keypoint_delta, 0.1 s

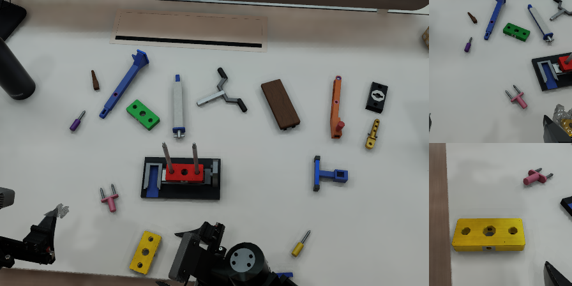R -78 729 102, -86 40 30, 34 1 94, 88. L -281 556 150, 17 58 80, 98 0 -21, 86. Camera 765, 0 91 42, 100 0 0

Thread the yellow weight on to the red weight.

R499498500498499494499498503 L500499502508499496500499502
